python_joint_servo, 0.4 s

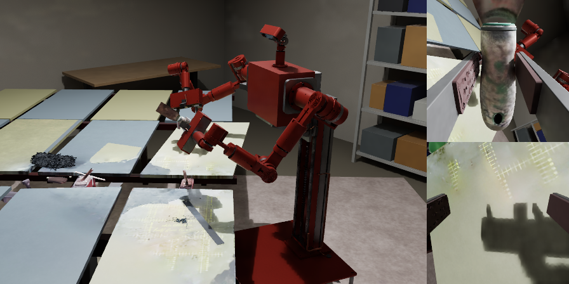R joints 149 -61 -97 -101 80 128 4, 346 -275 151, 12 49 -86, 72 -64 -27, 94. L joints -121 -100 103 -94 -80 80 -1, 441 13 258, -4 -100 -1, -58 1 82, 33. Camera 946 1738 827, -32 -88 -34, -94 34 0
right.servo_j([2.594, -1.072, -1.701, -1.756, 1.394, 2.227, 0.077])
right.gripper.move(0.094)
left.servo_j([-2.106, -1.742, 1.790, -1.632, -1.395, 1.401, -0.019])
left.gripper.move(0.033)

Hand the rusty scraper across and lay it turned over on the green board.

right.servo_j([2.370, -1.458, -1.514, -1.445, 1.420, 1.838, -0.113])
left.gripper.move(0.000)
